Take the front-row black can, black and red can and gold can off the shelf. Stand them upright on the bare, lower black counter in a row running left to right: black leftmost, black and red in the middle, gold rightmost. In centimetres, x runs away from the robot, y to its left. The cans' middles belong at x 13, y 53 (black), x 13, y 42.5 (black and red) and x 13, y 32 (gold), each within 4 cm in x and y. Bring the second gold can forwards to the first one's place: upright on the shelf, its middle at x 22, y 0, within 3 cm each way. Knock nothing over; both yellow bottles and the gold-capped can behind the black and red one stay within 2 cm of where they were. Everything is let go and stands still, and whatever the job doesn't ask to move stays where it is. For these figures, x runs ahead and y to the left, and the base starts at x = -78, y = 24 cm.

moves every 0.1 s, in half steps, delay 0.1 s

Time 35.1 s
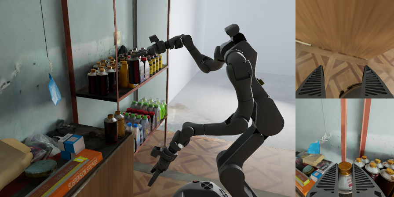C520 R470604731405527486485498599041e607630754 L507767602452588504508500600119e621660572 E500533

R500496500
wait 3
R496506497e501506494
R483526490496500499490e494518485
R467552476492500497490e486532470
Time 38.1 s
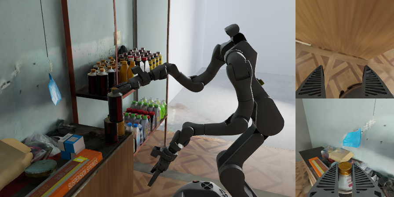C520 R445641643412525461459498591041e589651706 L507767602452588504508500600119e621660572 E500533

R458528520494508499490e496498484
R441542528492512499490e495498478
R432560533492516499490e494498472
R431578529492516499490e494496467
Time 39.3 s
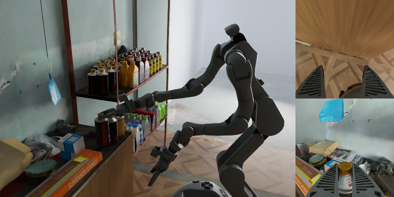C520 R420690654406526479479500598041e586649689 L507767602452588504508500600119e621660572 E500533

R510546483e498494482
R509524489502498500490e501496490
R503504494e501498494
hold
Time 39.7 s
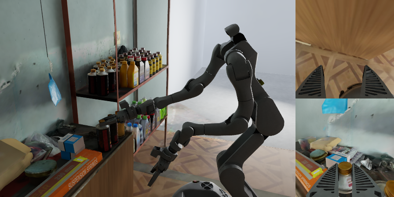C520 R421698651406526478477498597041e585648685 L507767602452588504508500600119e621660572 E500533

R502504502
R503504504
R503504504
R502502502
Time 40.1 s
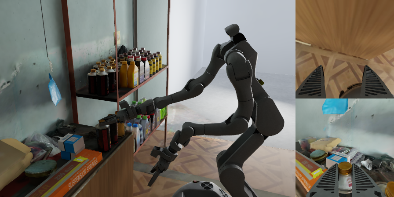C520 R421698651406526478477498597041e585648685 L507767602452588504508500600119e621660572 E500533

hold
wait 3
R500500500
R500502500
R500502502500500502515
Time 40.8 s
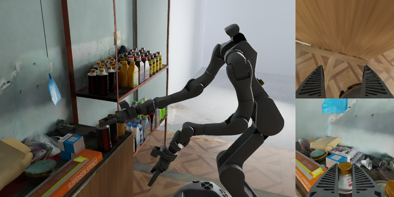C520 R421699651406526478477498597041e585648685 L507767602452588504508500600119e621660572 E500533

R500498500500500502515
R500498500500500500515
R502504500502500498505
R502508502
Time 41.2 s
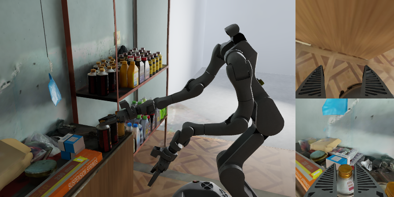C520 R421697651406524478477498597054e585648685 L507767602452588504508500600119e621660572 E500533

R502508502
R502506502
R523490509500502500500
R543474519500504500500
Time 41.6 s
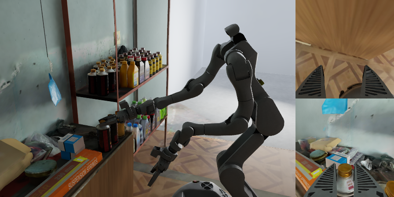C520 R421697651406525479477498597054e587648685 L507767602452588504508500600119e621660572 E500533

R568466545500506498500
R581458566499508496500
R581456576499508494500
R577456579501508496500
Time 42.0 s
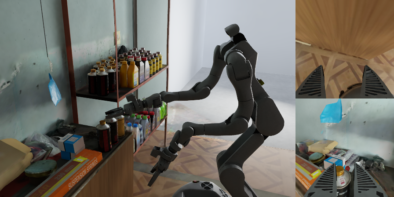C520 R431688659405525482481498598054e598655692 L507767602452588504508500600119e621660572 E500533

R569452584501508496500
R567452582499506496500
R562450585499506496500
R558450585501508496500
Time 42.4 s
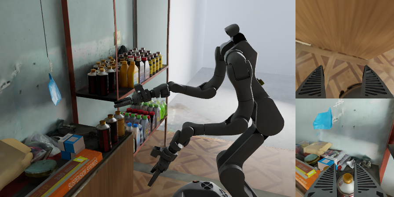C520 R445674679404527489488498599054e611659701 L507767602452588504508500600119e621660572 E500533

R554448586502508498500
R552448586500506498500
R550450586499506496500
R547448585499506496500
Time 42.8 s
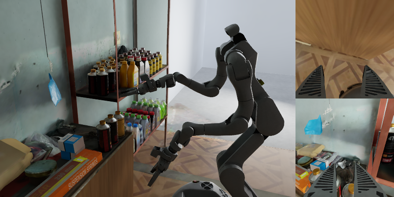C520 R455662699404528495494498600054e617659708 L507767602452588504508500600119e621660572 E500533

R543446585500506498500
R539446586502506498500
R537446586501506496500
R534442586499506496500
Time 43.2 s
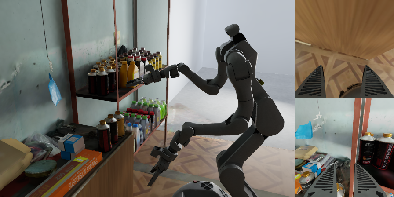C520 R462651718404529501500498600054e617658714 L507767602452588504508500600119e621660572 E500533

R530436587500506498500
R526436587500506500500
R522436590500506500500e473472558
R520436590502506498500e473464568
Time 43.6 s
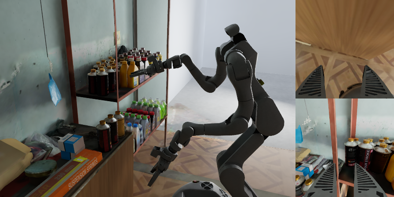C520 R468639738405531505505499600054e611655721 L507767602452588504508500600119e621660572 E500533

R515448585504506497500
R509456567502504500500
R504476532
R503492508
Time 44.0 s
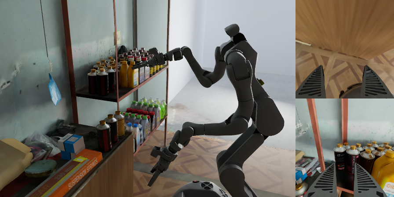C520 R471629754405531510509497600054e607650731 L507767602452588504508500600119e621660572 E500533

R501500496
R501500496
R501500496
R501500496
hold
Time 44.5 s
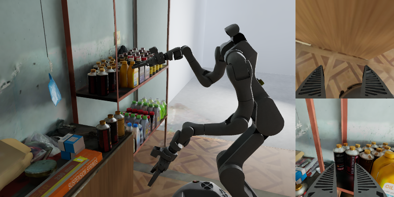C520 R471629754405531509509498600054e606649731 L507767602452588504508500600119e621660572 E500533

hold
R495498505e492496499
R474498516498504500500e480492503
R448500533496506501500e469484508
R425496544494508503500e459476511
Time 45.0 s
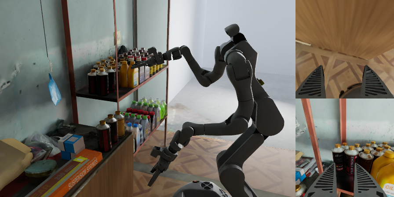C520 R467630756406532510510499599054e604648732 L507767602452588504508500600119e621660572 E500533

R414496566496512503500e451470514
R410498580498516502500e447464515
R413498592500518502500e448462517
R422500599502518502500e452460516
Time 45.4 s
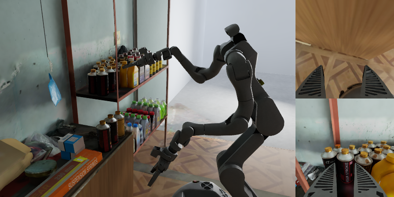C520 R450633768407533517518502598054e594642735 L507767602452588504508500600119e621660572 E500533

R437498601504520501500e458460516
R451496591506518501500e466464515
R468492577506514501500e473470512
R482490551504510501500e485482506
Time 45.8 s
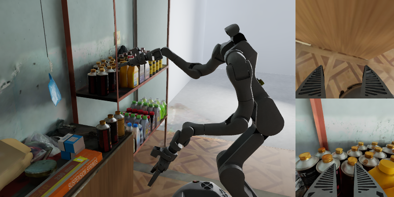C520 R438635786410533528530500595054e587635737 L507767602452588504508500600119e621660572 E500533

R493490521e494492503
R499494504
hold
hold
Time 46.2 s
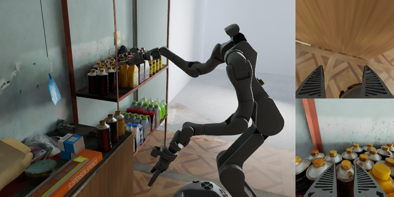C520 R437634791411532532533499594054e585633738 L507767602452588504508500600119e621660572 E500533

hold
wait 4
R492504503
R485510508
R482510514502500500500
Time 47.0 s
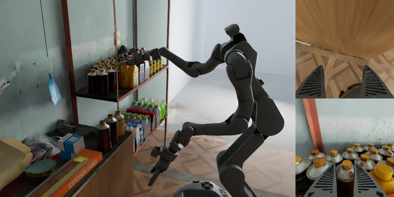C520 R436635791411532531533499594054e584633738 L507767602452588504508500600119e621660572 E500533

R482506514
R482504514
R480504515
R479504513
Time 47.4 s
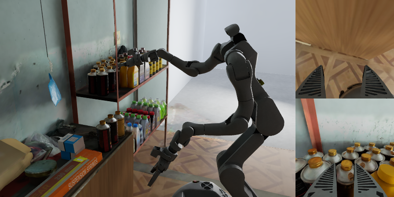C520 R432638793411532532533498595054e582632738 L507767602452588504508500600119e621660572 E500533

R477504511
R477504509
R477502509
R483500508
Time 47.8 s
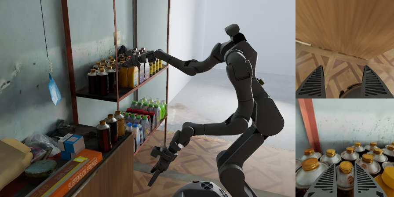C520 R428640795411532532533497594054e579630737 L507767602452588504508500600119e621660572 E500533

R487496506
R492496503500500500460
R496496501500498500460
R498496498500498500460
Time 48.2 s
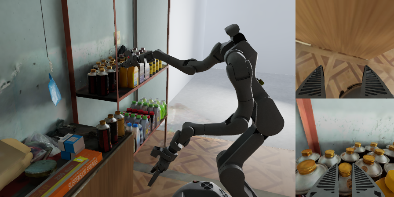C520 R426640796411532532533498594040e577628737 L507767602452588504508500600119e621660572 E500533

R500496498500500500460
R500496500500500500460
R500488500
R500480498
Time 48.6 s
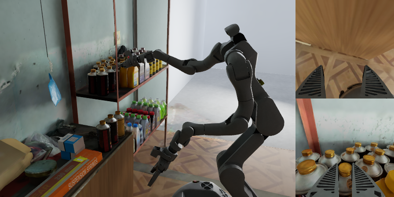C520 R426640796411533531532498595040e577628737 L507767602452588504508500600119e621660572 E500533

R500460500
R498442500
R496406501
R498384500
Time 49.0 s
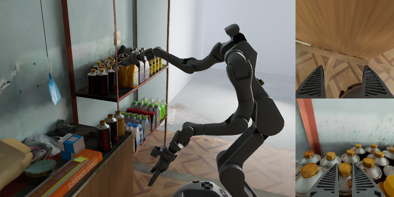C520 R426636796411534531532497595040e575625738 L507767602452588504508500600119e621660572 E500533

R498368500501500506490
R498368500501500506490
R513374494
R528380484
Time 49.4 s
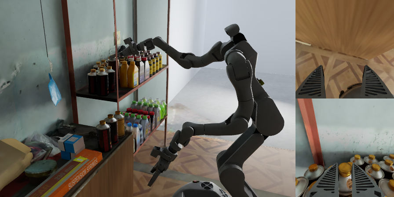C520 R426615795411534531532497595040e570617739 L507767602452588504508500600119e621660572 E500533

R549396473
R562408466
R572426462
R578442462
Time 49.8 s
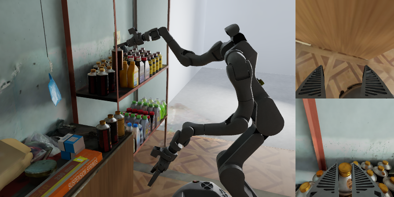C520 R437596790411533532533497595040e569612741 L507767602452588504508500600119e621660572 E500533

R569452469e528494531
R560458480
R539472505
R515484510
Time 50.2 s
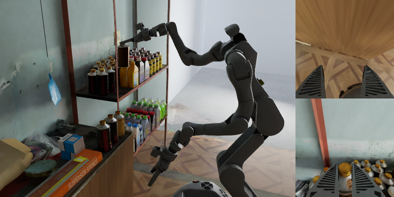C520 R448589783411533530531498595040e572612745 L507767602452588504508500600119e621660572 E500533

R505492505
R504492501
R504494501
R504492501
R502494502
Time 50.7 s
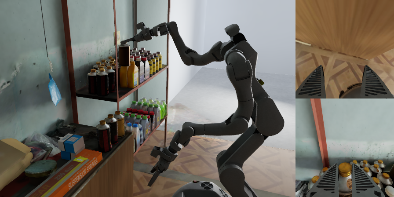C520 R449588784411533531532497595040e573612746 L507767602452588504508500600119e621660572 E500533

R502494502
R502494502
R502494500
R498512500e503510496
R488554502496502501490e513536488
R478612503494504499490e527570478
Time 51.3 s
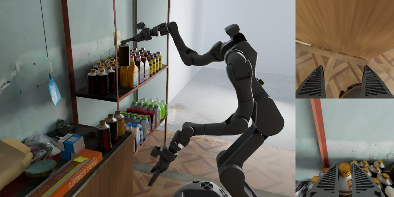C520 R450588784411532531532497595040e573612746 L507767602452588504508500600119e621660572 E500533

R476658501494504499490e546596468
R488680502e564608461
R504684499e577606460
R518670498502500498490e581594459
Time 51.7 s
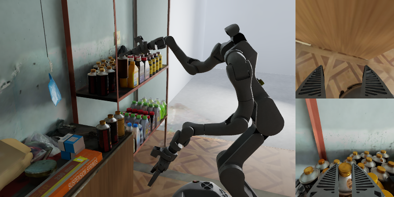C520 R446617786411532533535500594040e583630739 L507767602452588504508500600119e621660572 E500533

R524636495504500497490e574572466
R519588493e551544477
R510536497e525520489
R504506501
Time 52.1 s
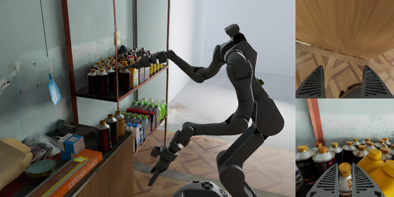C520 R449640786412533533534498594040e594642734 L507767602452588504508500600119e621660572 E500533

hold
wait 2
R500498500502500502516
R500498500502500502516
R500500498500500500515
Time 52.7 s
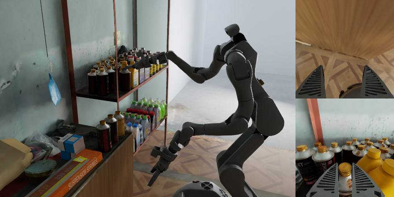C520 R449640786411532534535498594046e595643734 L507767602452588504508500600119e621660572 E500533

R502510498500498498505
R502510498
R502506502
hold
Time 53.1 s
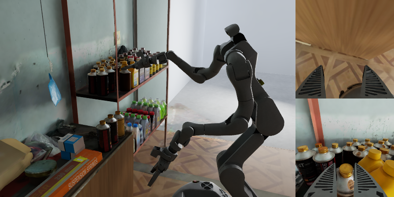C520 R449640786411532533534498594055e595643734 L507767602452588504508500600119e621660572 E500533

R521488491
R542472482
R567456469
R584448461
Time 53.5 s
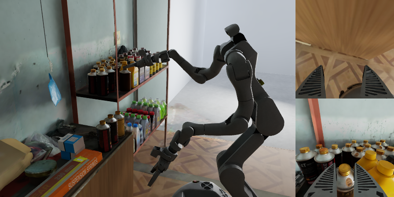C520 R455635785411531534535498594055e597644734 L507767602452588504508500600119e621660572 E500533

R576454462
R560466466
R531484478e514498512
R509496489e516496518
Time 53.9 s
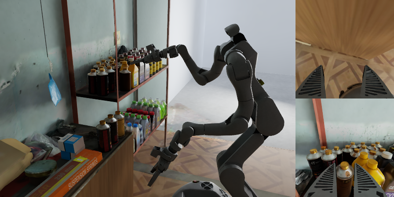C520 R468627779411532533535498594055e599646732 L507767602452588504508500600119e621660572 E500533

hold
hold
R499502496
R499502496
